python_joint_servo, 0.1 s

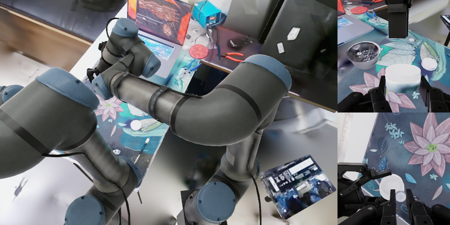R joints -50 -105 -103 -48 115 42, 478 179 195, -11 46 -88, -3 -89 -46, 16. L joints -42 -102 -118 -95 44 143, 461 227 139, 20 -84 -50, -97 -23 0, 46. Camera -91 1 1000, 47 -10 -87, -11 -99 5
right.servo_j([-0.872, -1.835, -1.794, -0.845, 2.013, 0.741])
right.gripper.move(0.016)
left.servo_j([-0.734, -1.782, -2.059, -1.651, 0.769, 2.496])
left.gripper.move(0.046)

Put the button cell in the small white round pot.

right.servo_j([-0.857, -1.826, -1.794, -0.833, 2.032, 0.763])
right.gripper.move(0.000)
left.gripper.move(0.006)
